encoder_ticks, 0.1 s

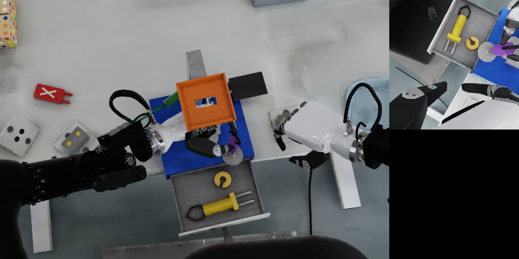R joints 41 -53 27 104 -103 12 2, 339 -147 175, -24 40 -88, 81 59 5, 17, tips -15 125 191, -16 170 200, -26 128 150, -48 134 144, -69 139 137. L joints -78 11 33 -74 19 17 -14, 377 -54 140, -36 -90 -23, 93 -32 -19, 19, tips 57 135 191, 60 177 200, 60 135 146, 80 139 136, 101 145 128. Camera 95 35 1181, 29 -1 -96, -5 -100 0
2512,1449,2353,3230,871,2186,2076,17,-15,125,191,-16,170,200,-26,128,150,-48,134,144,-69,139,137,1157,2169,2420,1203,2263,2237,1885,19,57,135,191,60,177,200,60,135,146,80,139,136,101,145,128

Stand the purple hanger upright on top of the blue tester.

2512,1449,2353,3230,871,2186,2076,22,-15,125,191,-16,169,200,-26,128,150,-48,134,144,-69,139,137,1166,2150,2429,1240,2291,2235,1858,0,57,135,191,60,177,200,60,136,146,80,139,136,101,145,128
